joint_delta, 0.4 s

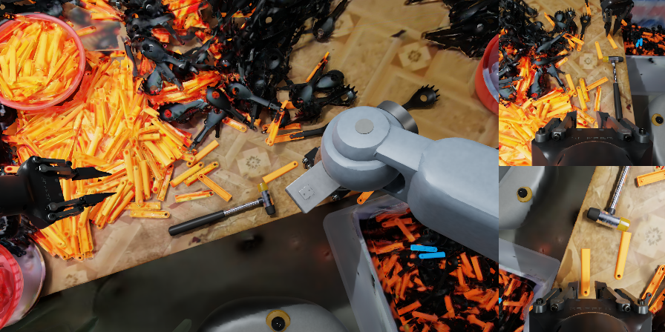R joints 22 70 -78 76 4 -17 -64, 501 -45 23, 1 0 -100, 78 63 1, 23. L joints -76 -32 140 -92 -71 -2 43, 471 299 172, 20 -54 -82, -94 -34 0, 29. Camera 407 82 736, 17 0 -99, 1 -100 0

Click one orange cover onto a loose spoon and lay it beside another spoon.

R489505496489496504508495 L500500500500500500500501
